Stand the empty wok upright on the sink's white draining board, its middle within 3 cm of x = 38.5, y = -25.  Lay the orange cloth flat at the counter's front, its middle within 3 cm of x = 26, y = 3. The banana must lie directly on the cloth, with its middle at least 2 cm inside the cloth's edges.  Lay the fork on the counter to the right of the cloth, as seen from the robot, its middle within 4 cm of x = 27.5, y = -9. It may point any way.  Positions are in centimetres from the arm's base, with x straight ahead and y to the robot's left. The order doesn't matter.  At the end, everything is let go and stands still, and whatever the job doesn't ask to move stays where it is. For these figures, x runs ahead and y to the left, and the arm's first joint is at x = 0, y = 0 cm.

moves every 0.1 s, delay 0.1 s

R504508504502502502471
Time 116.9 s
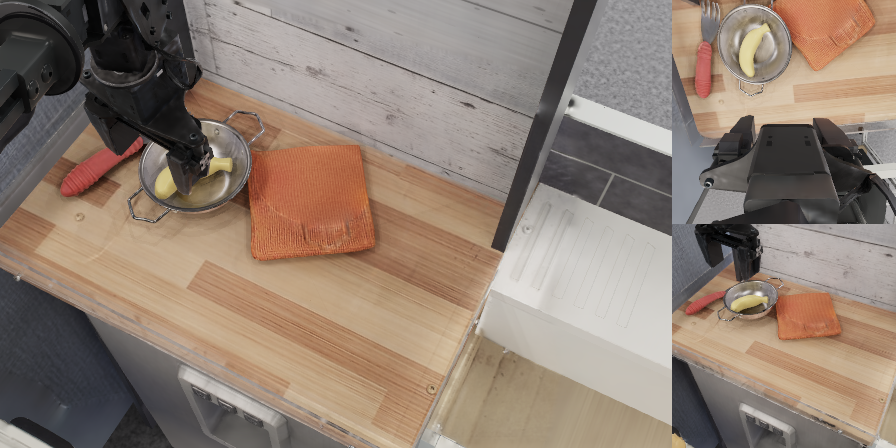C560 R469617332501600500417501555051

R511518509503504503471
R518532515504507506483
R525543518504510508500
R526547515502510508500
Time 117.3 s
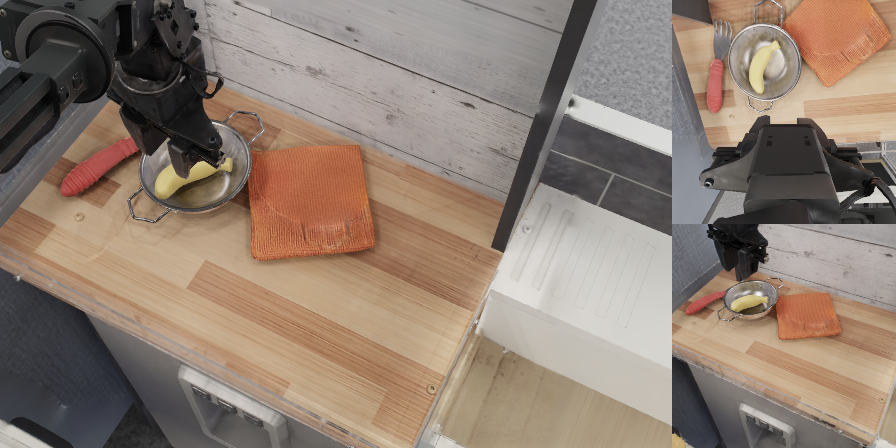C560 R471622338494599509419490558023

R524545512501509507500
R517536507500507505500
R511529503499505503500
R507516501
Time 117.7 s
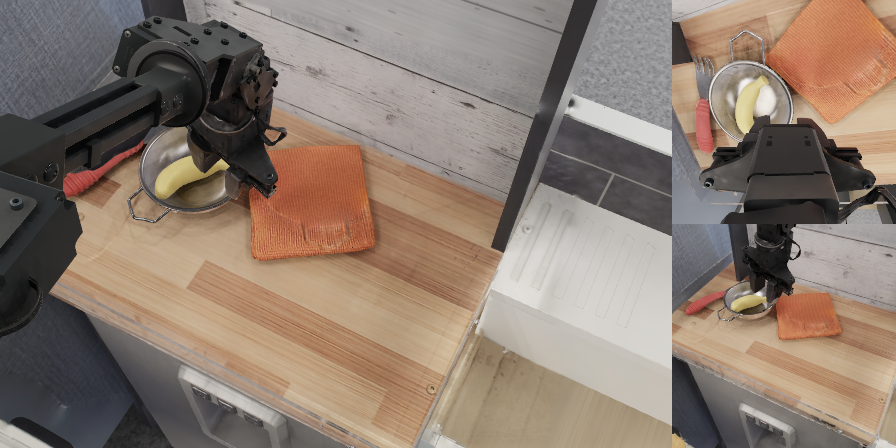C560 R478636343487598513425482564023

R505509499
R504505499
R503505499
R503505499
R503505499
R502504499
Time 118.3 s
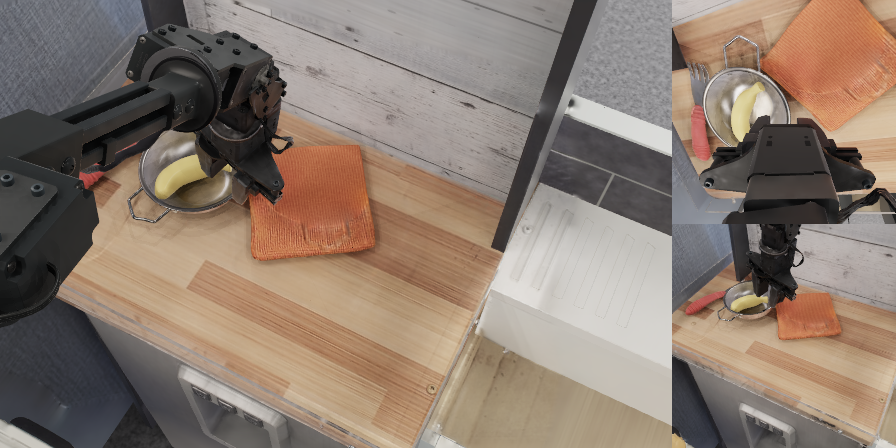C560 R479638343486598513426481565023

R502503500
R501502500
hold
hold
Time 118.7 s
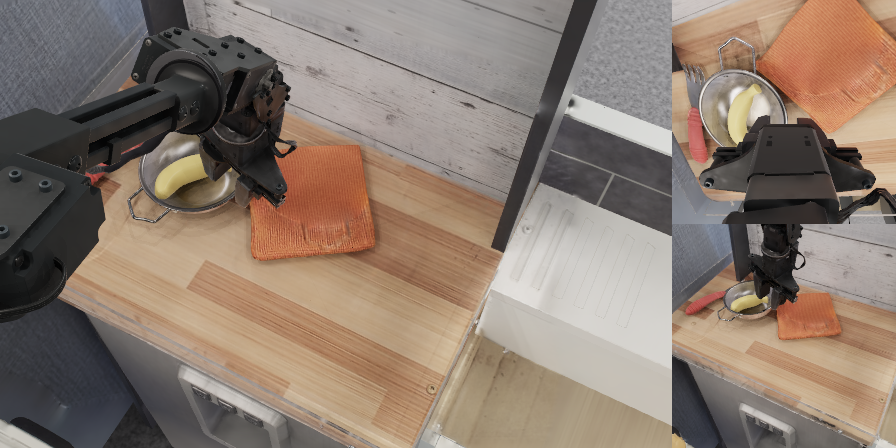C560 R479639343486598512427482565023

hold
R497509501
R494518503
R492522502
R492520502
R494511501499499500478
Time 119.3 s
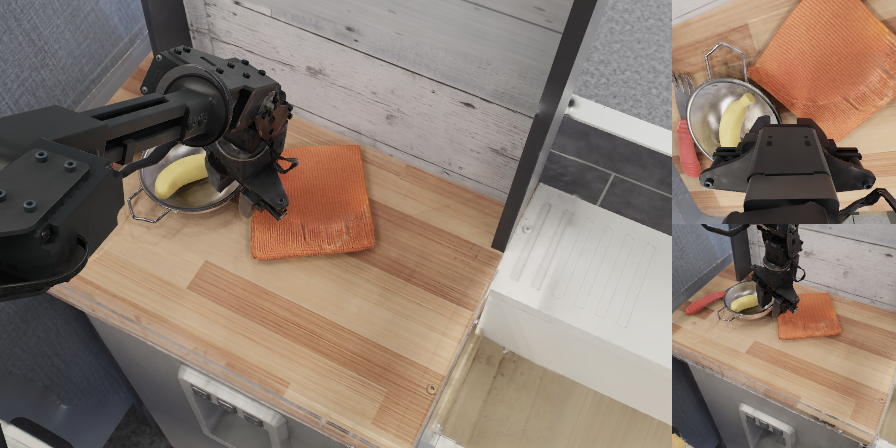C560 R479645344487598513428482567023

R495504500499498501478
R497501501500499500490
R498501500500499500495
R498501499499499500495
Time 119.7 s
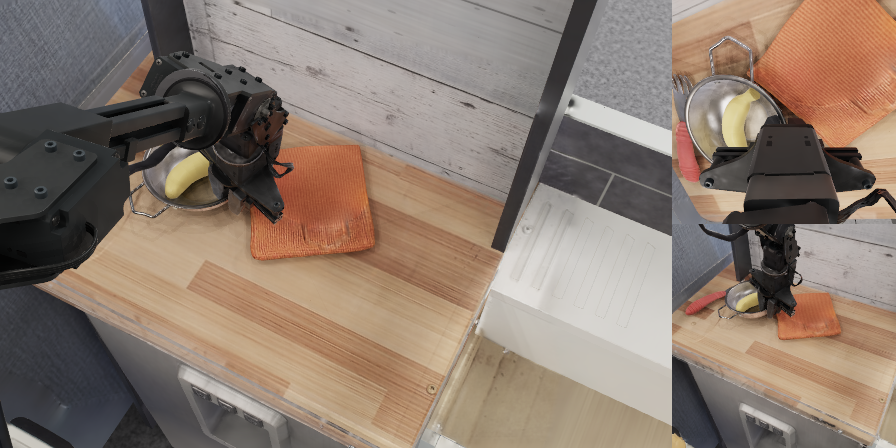C560 R478647345486598514428481567006

R498502499499499500495
R499490500
R499479500
R502473502
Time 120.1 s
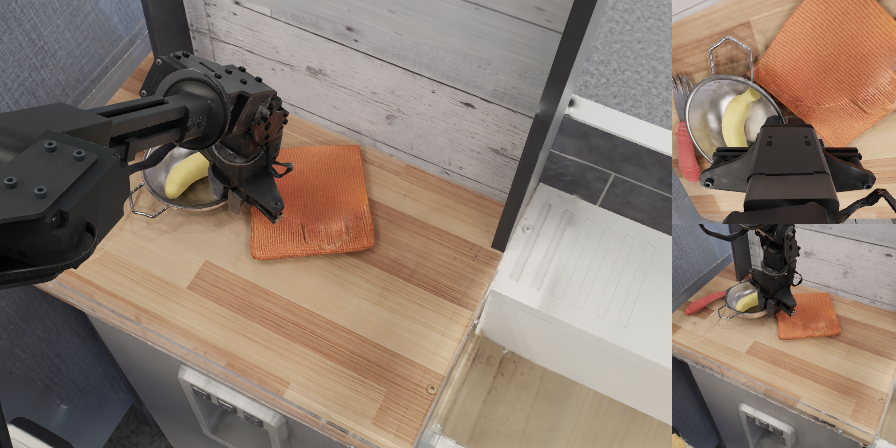C560 R478646344486598512428481567006

R502473502
R503478505503500499495
R503487504503500499495
R502492503
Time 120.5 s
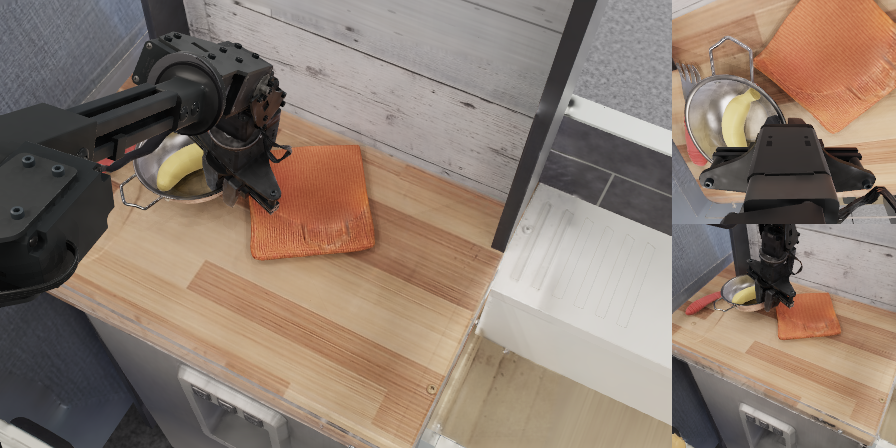C560 R478642343485598510428482567006

R502492503
R502492503
R502492503
R502494502
R501497500
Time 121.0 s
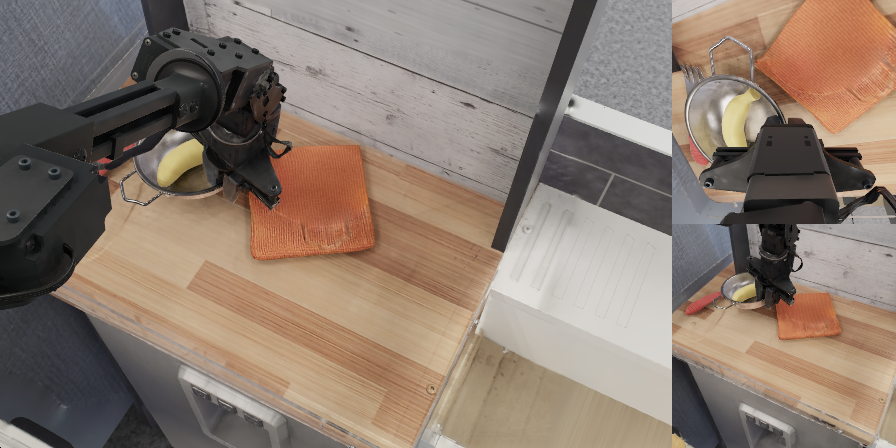C560 R478640344485598511428482567006

R501498501
hold
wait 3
R506495494500502500495
R512490489500503500495
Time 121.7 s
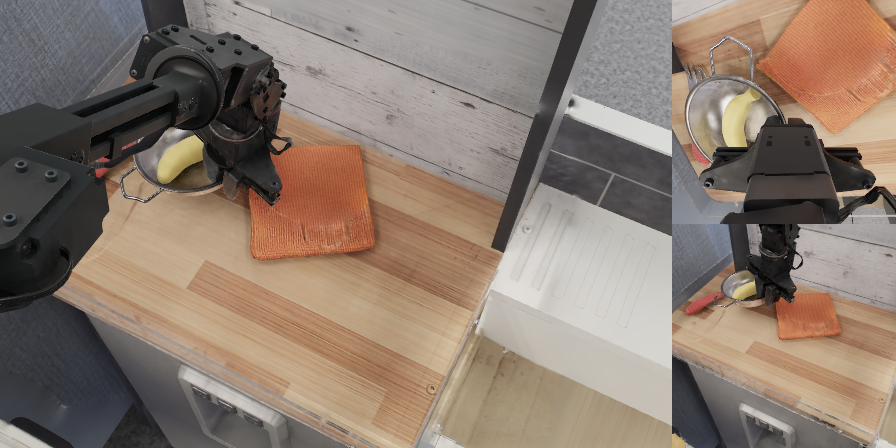C560 R478639344485598511427482566006

R527490478500506499495
R541494467500510499495
R549499459499513500495
R552500457499514500495
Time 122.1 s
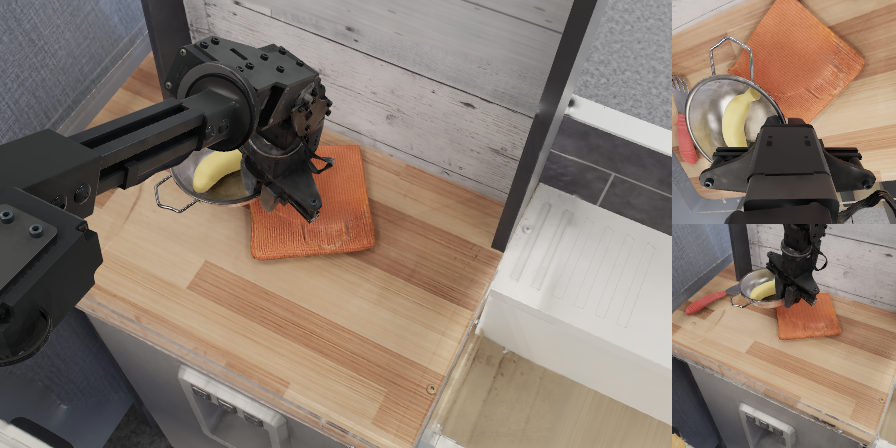C560 R489636337488598513433482572006

R552502456499514501495
R551503455499514501495
R552504456499515501495
R552505457499515501495
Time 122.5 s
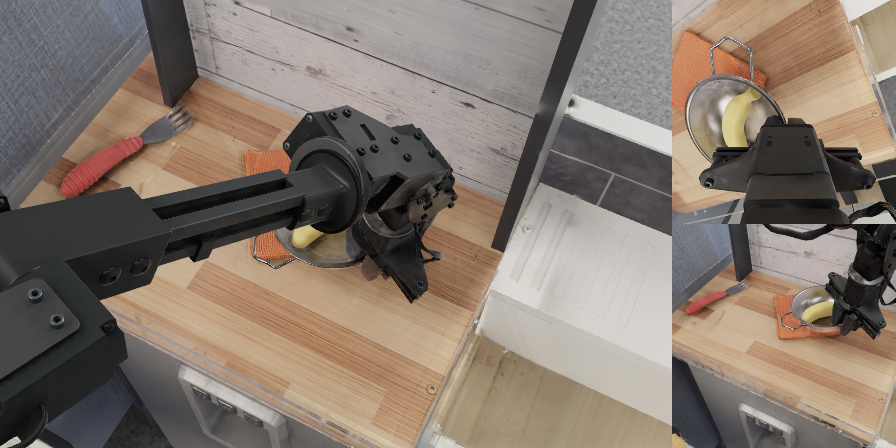C560 R509635322490598515445482582006

R555504462500515500495
R555507464499515502495
R558508475500514502495
R560508484500514502495
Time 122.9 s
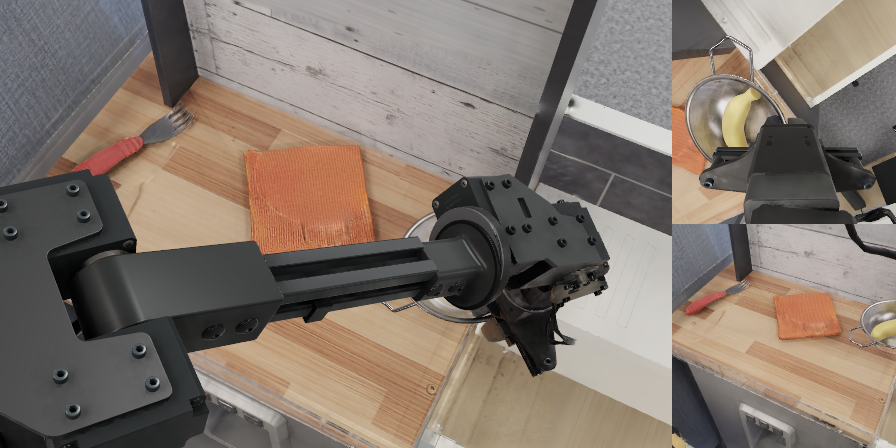C560 R532634310495598518462482591006

R556513501500514502495
R552517515500512502495
R536528516500507502495
R521538511499504502495
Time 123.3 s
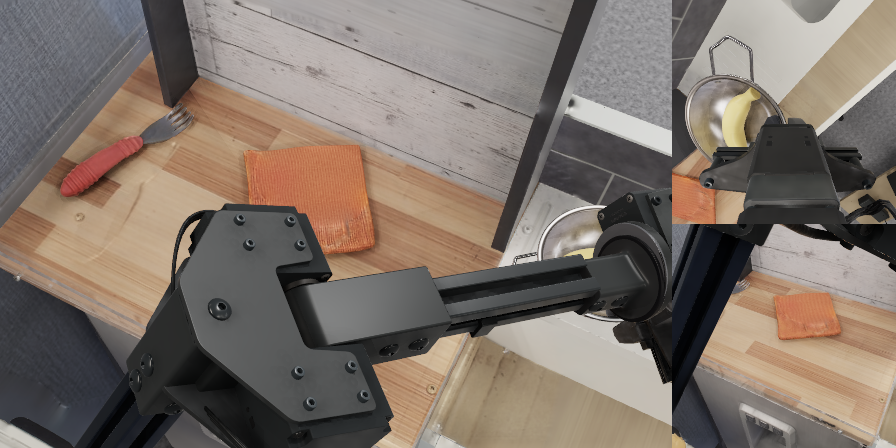C560 R555635312499598519478481596006

R508536505499502503495
R502529502
R500517502500500501517
R500508501500500500517
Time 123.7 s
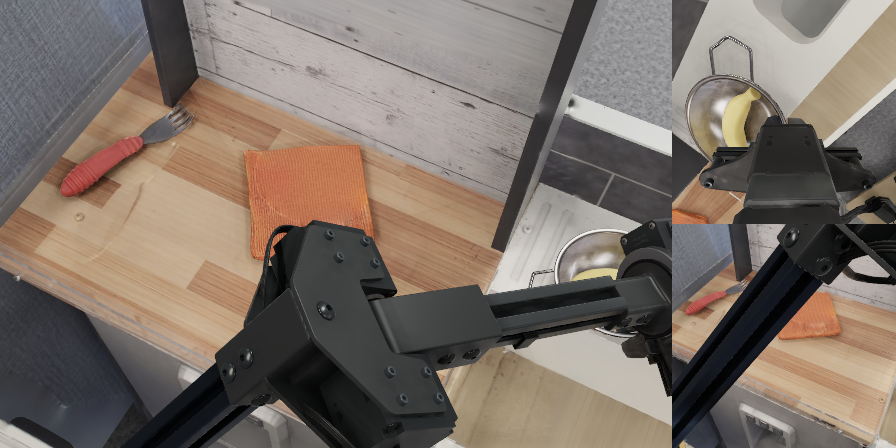C560 R558646313496598518482482597008

R500505502500500500513
R500506502
R500505502
R499506502
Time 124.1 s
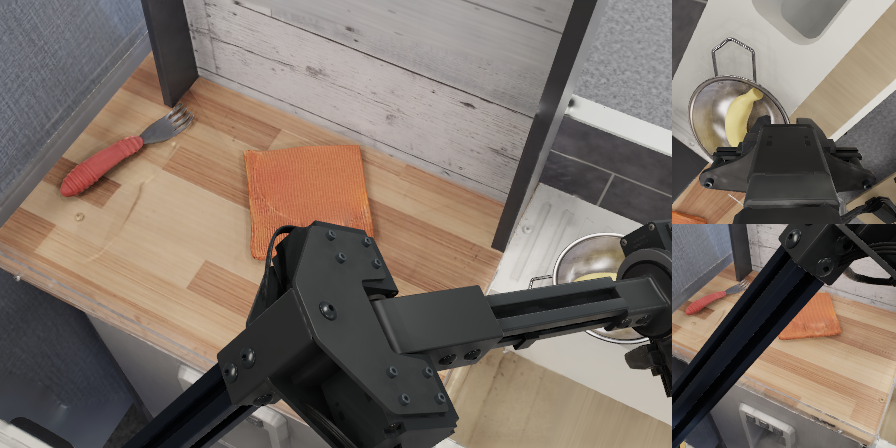C560 R558646313496598518482482597022

R500505501
R499504501
R500502500
hold
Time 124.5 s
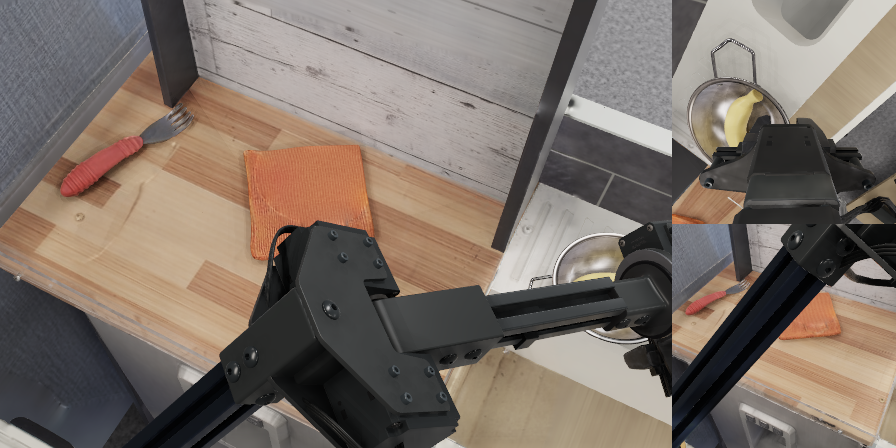C560 R559647313496598518482482597022

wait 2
R498490501
R498477501
R483474502499500499518
R468475504498499499518
R452479513497499498510
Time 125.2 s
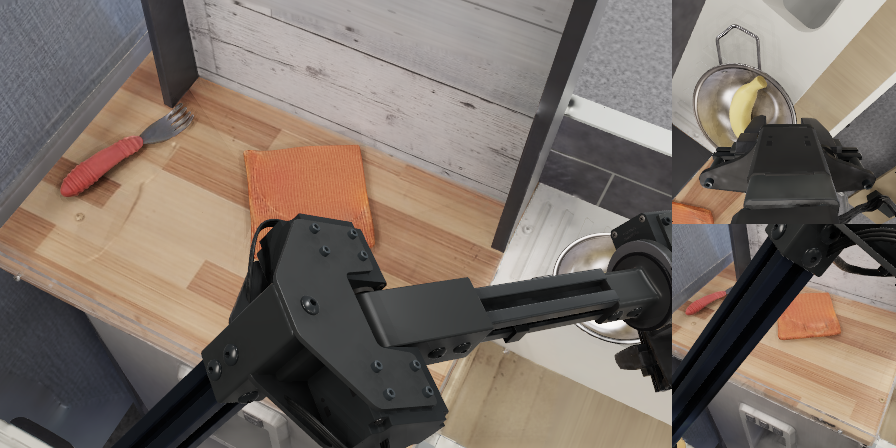C560 R554644313494598517483483597035

R443488522496499498500
R438492530495497498500
R439492535495497498500
R441493537495497498500
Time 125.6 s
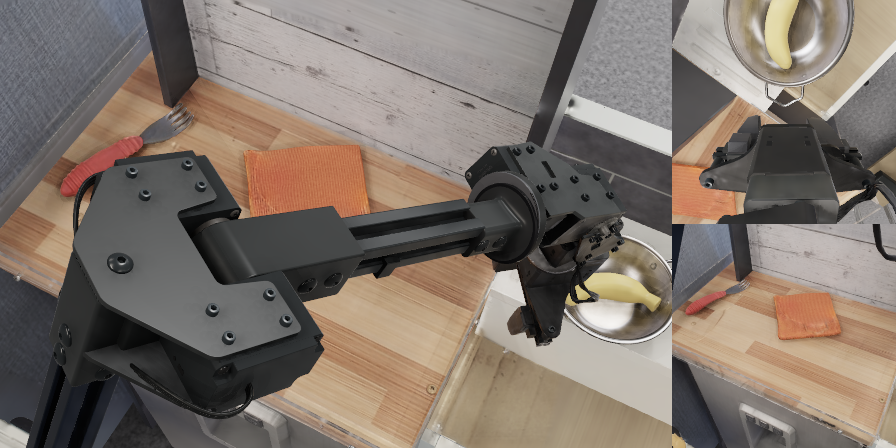C560 R532641321495599510485489598040

R440494538496496498500
R442495538496496498500
R441496538496496498500
R448499533496496498500
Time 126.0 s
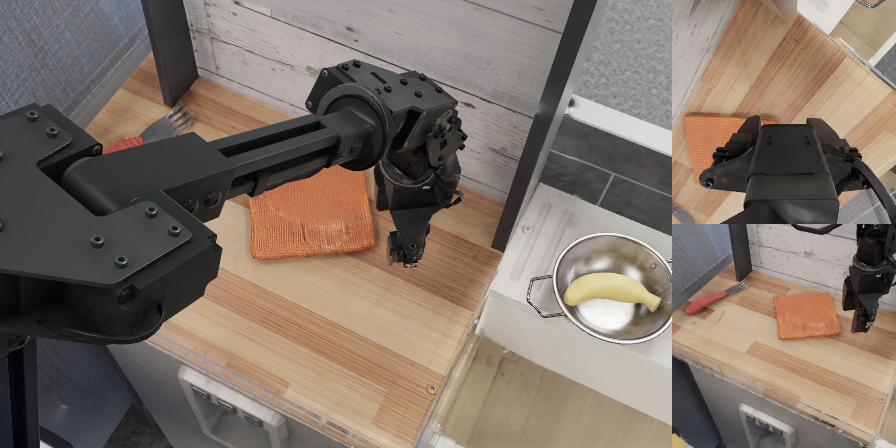C560 R510640335497600503485496599040

R454501527496496499500
R468505518497497499500
R480509510498498500500
R492505505
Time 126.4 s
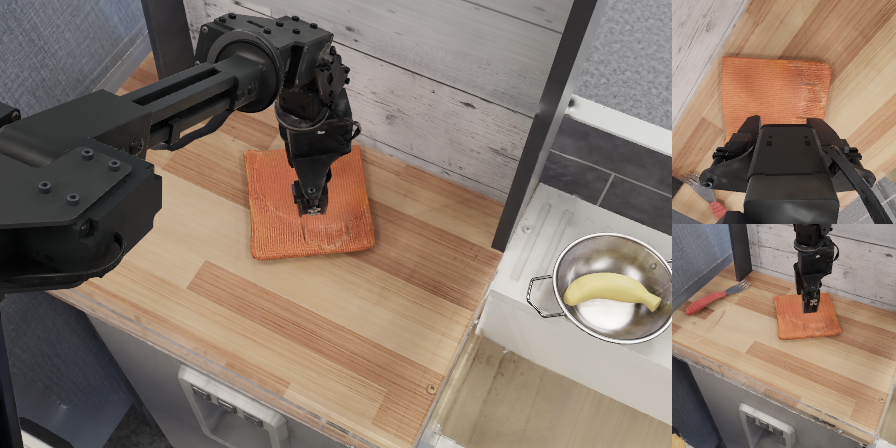C560 R493641344499600501482499598040

R498504500
hold
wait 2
R500510498
R499521496
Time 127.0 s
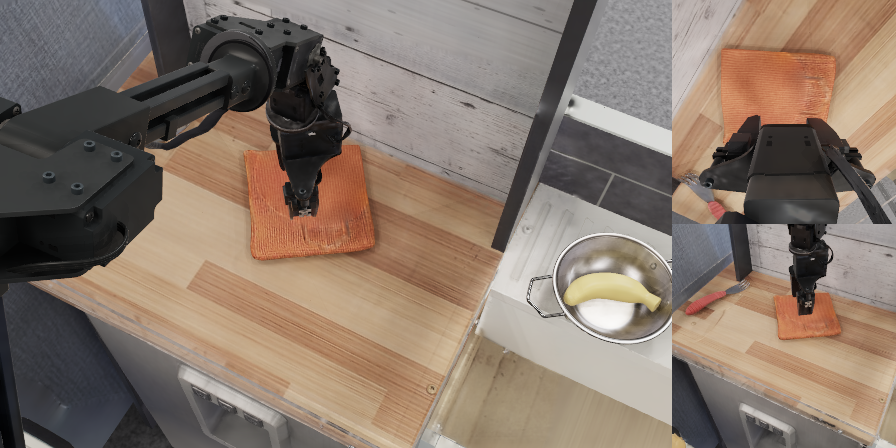C560 R492642345499600500482500598040

R498525495
R496526493
R498515495
R499506496
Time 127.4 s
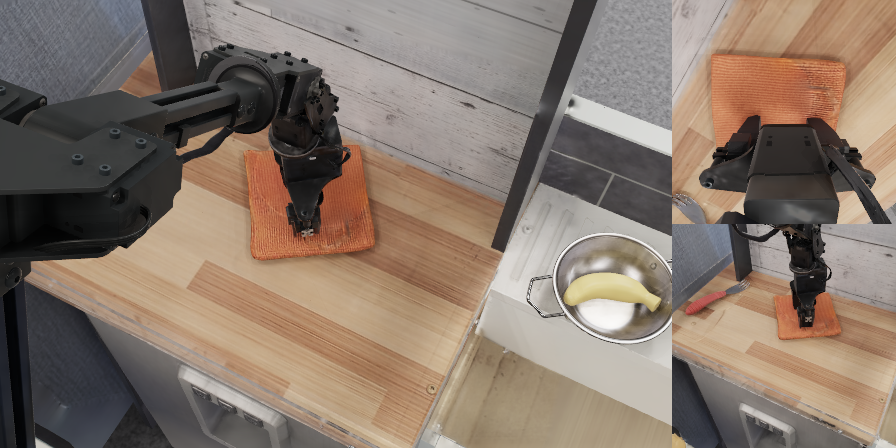C560 R493650344500600501482499598040

R493503490
R487502483
R478501472
R472501466
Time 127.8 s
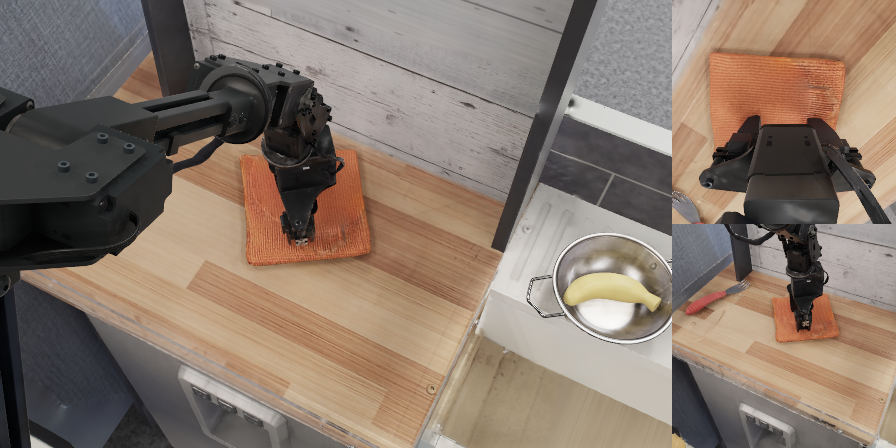C560 R491650341501600502482498598040

R471500466
R472499467
R478500474
R483501480
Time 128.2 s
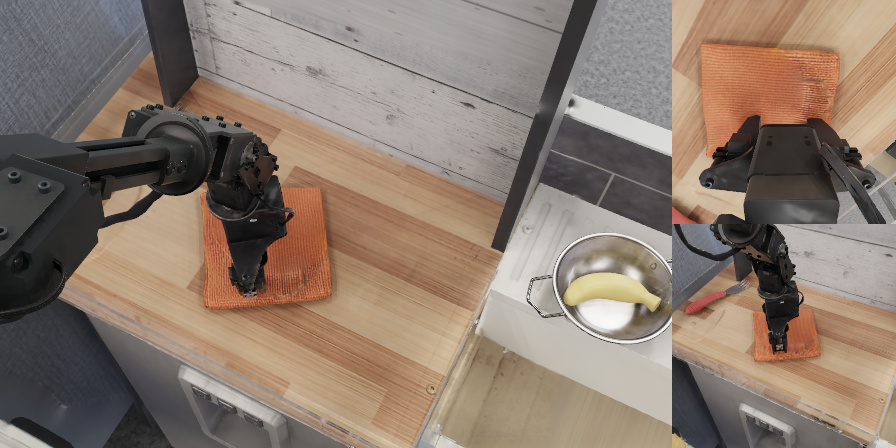C560 R481650330500600501482499598040

R491501489
R495501493
R497501495
R497501495
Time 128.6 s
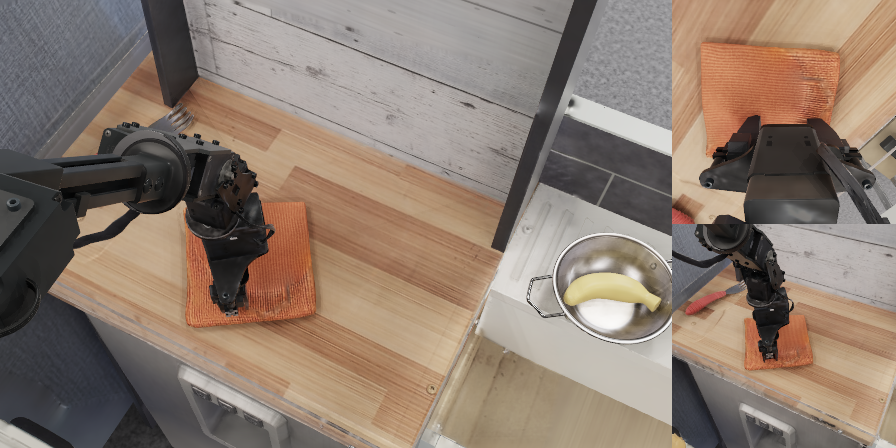C560 R479650327500600501482499598040

R497501495
R497501497
R498501497
R499501498
R499501498
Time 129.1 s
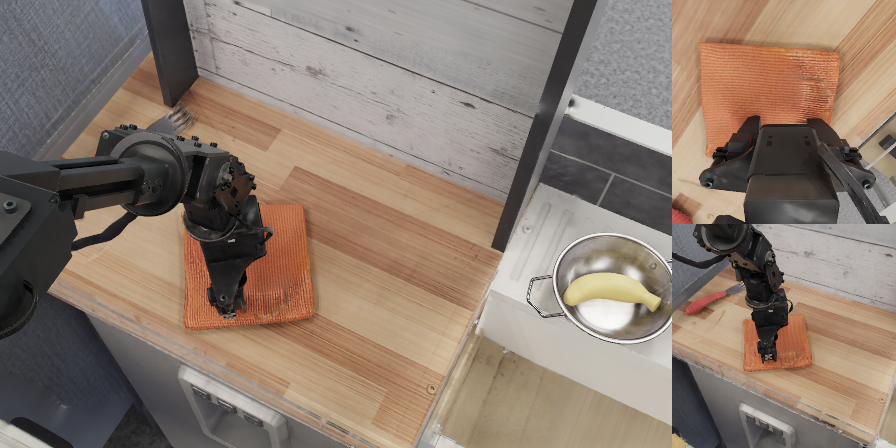C560 R478650326500600500482500598040

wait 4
R499490501500499500500
R498479502
R488473516500493499500
R480469531502486498500
R471477544504480499500
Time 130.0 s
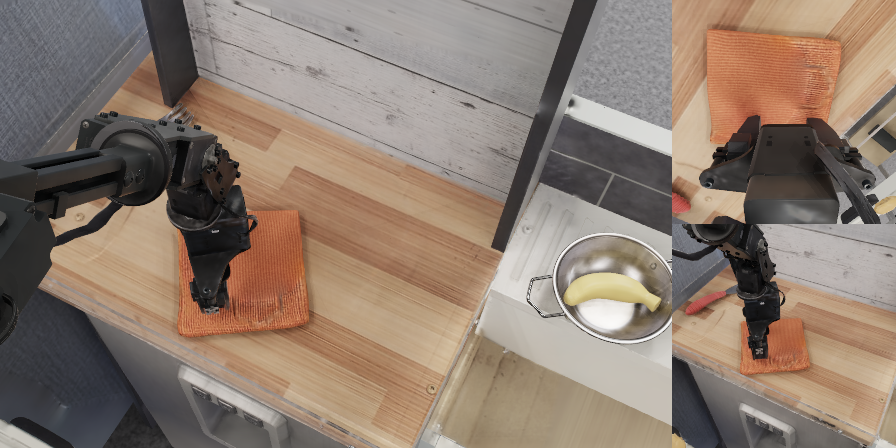C560 R474645327498600495477504597040

R466487546503478499500
R463495547502477499500
R462501544499478499500
R466503540499480499500
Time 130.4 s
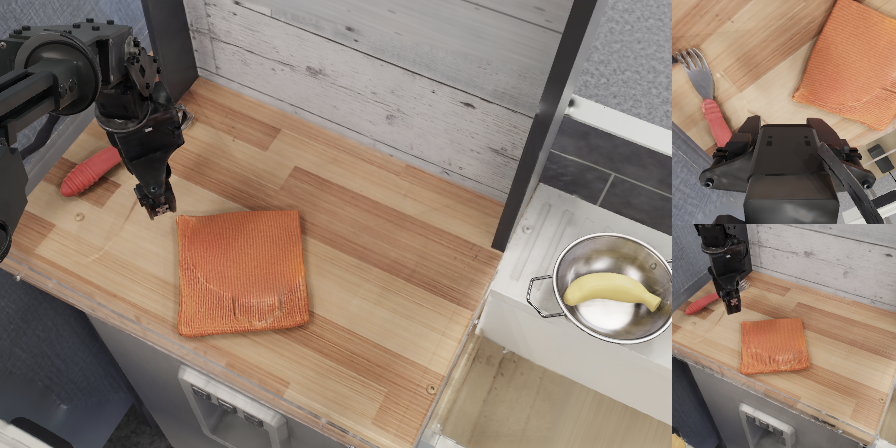C560 R460639344499600500452499588040

R471504535500482499500
R481505524500487499500
R488505517501492499500
R496502509500496499500
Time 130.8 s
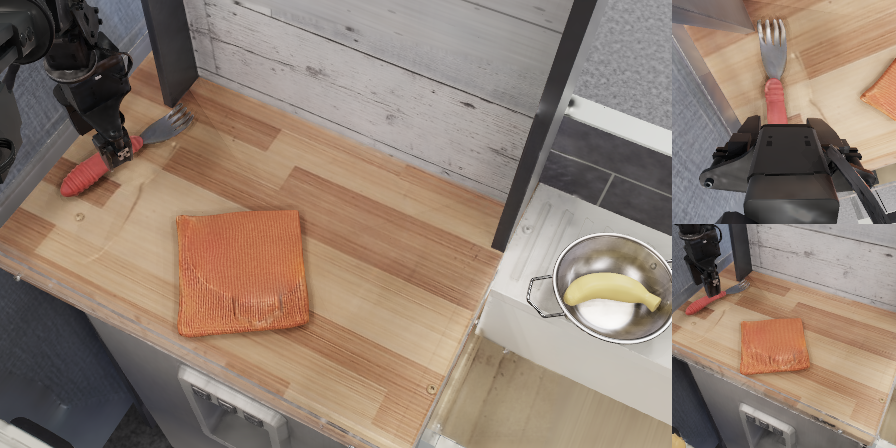C560 R449641355499600500436500577040

R500499506
R501498504
R502497504
R502497504
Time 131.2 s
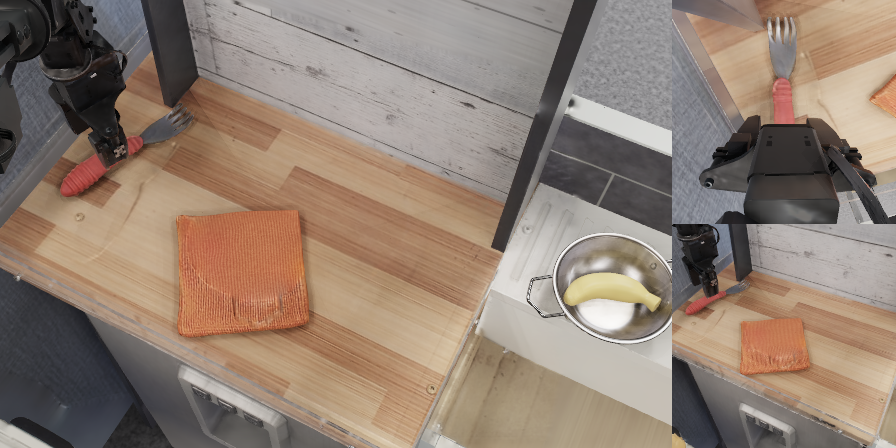C560 R448642356499600499435500576040

R502497504
R502498502
hold
hold
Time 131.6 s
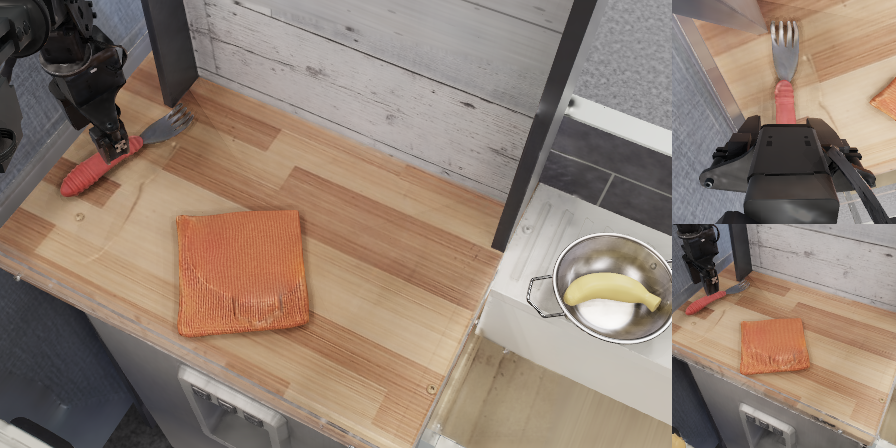C560 R448641356500600500434500575040

hold
R502510500
R502521499
R502525498
R501525497
R501515498500501500460
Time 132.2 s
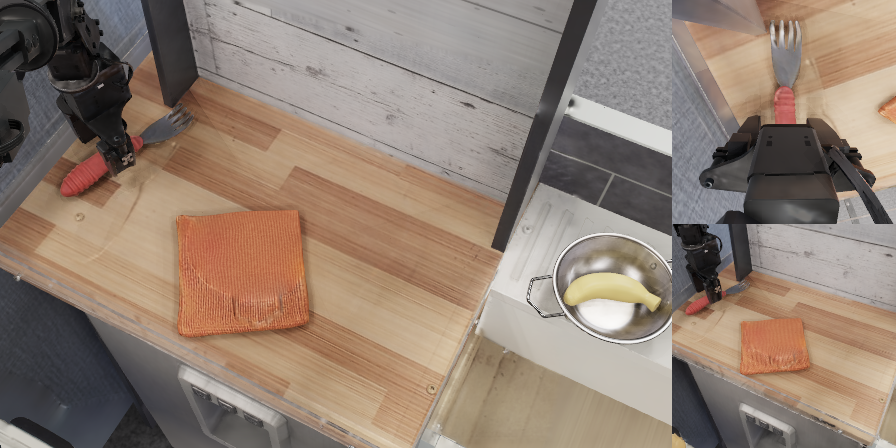C560 R448648357500600499433501574040

R500506499500500500460
R500502500501500501475
R500501500501501501480
R500500501501501500480
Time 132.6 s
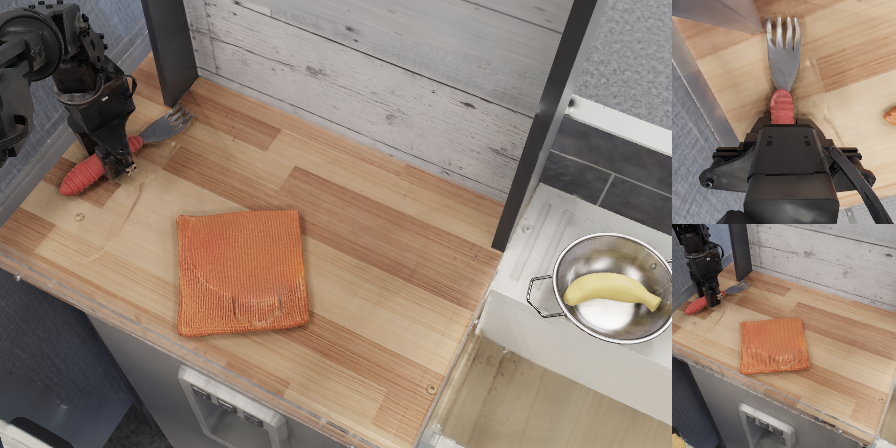C560 R449650356500600498432502574021

R500501500501501500480
R500489501
R501477501
R501472502
R501470503
R501479504
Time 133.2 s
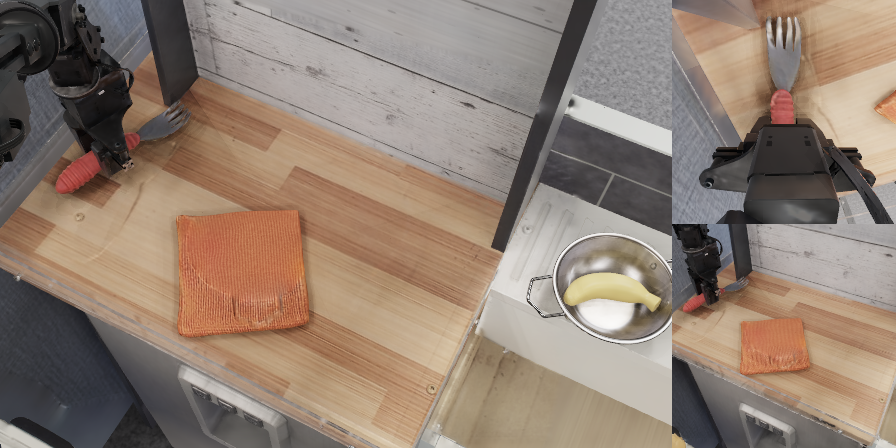C560 R449646355500600496432503574021

R501489503
R500494502
R500494501
R500495501
R500495501
